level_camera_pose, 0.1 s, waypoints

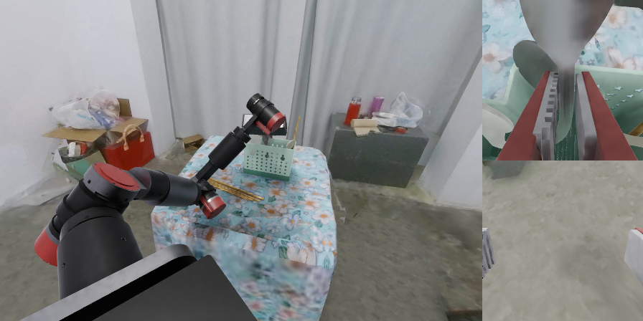R 678 715 -38, 57 69 44, 59 3 -81, 70. L 114 371 815, 25 65 72, 96 -9 -26, 8. Base. Head 53 31. Camera 551, 1 51 86, 100 -1 0
R670679241557569544559503419070 L528593454525565572596491474008 B500500500 E500500

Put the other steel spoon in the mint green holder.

R669679241557569544559503419070 L528596453526565572596490474000 E498500
